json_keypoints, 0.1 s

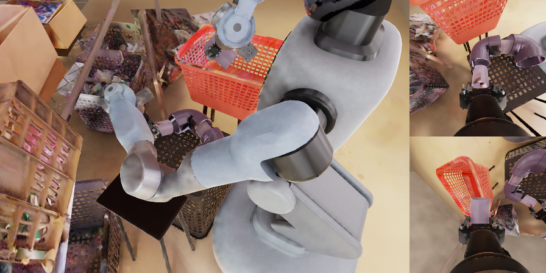R 370 -224 754, 47 -55 -69, 29 83 -47, 69. L 525 -15 426, -7 -37 -92, -90 43 -10, 62. Camera -7 522 1334, 30 -53 -79, -87 -49 0
{"right": {"points": [313.5, -157.4, 836.6, 357.1, -261.0, 775.2, 383.0, -186.6, 733.1]}, "left": {"points": [533.5, 30.4, 536.5, 487.8, 2.9, 421.5, 561.3, -32.0, 429.7]}}

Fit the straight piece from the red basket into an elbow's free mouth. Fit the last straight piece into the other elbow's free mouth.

{"right": {"points": [335.6, -126.2, 804.6, 395.1, -198.6, 725.9, 400.0, -155.3, 704.7]}, "left": {"points": [533.4, 30.7, 536.5, 506.0, -5.6, 423.5, 543.1, -23.1, 427.7]}}
